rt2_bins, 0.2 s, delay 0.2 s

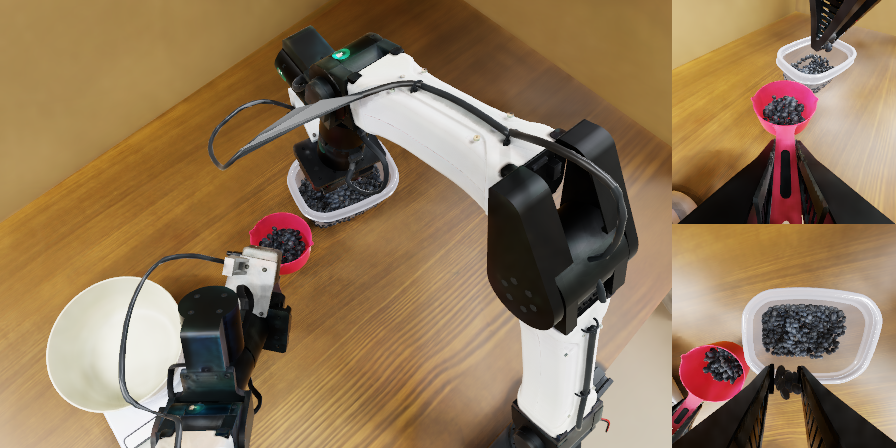R 418 -290 113, 14 -1 -99, -24 -97 -2, 21. L 374 -128 84, 48 -67 -56, -81 -58 0, 19. Camera 145 -44 745, 32 -29 -90, -68 -74 0

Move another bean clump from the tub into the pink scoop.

0 128 134 129 131 129 131 202 128 128 128 128 128 128 255
